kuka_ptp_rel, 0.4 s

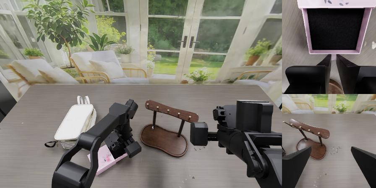R joints -1 70 73 -43 1 0, 355 -228 268, 76 -2 -65, -2 -100 2, 86. L joints -18 132 109 -66 0 -144, 425 82 18, 1 0 -100, 81 59 1, 9. Camera 67 -1 681, 73 2 -68, 3 -100 0

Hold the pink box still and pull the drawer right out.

L: PTP_REL {A1 -2.06, A2 -3.46, A3 -5.94, A4 2.36, A5 -0.06, A6 9.85}
L: GRIP(7.1)
